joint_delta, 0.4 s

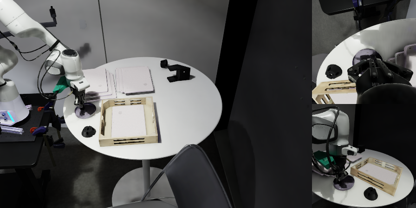R joints -22 -4 14 -151 3 147 -7, 421 -64 15, -1 0 -100, 6 100 0, 7. Camera 828 -1202 1006, 0 76 -65, 100 0 0

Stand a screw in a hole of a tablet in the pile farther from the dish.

R500501500500499503501494
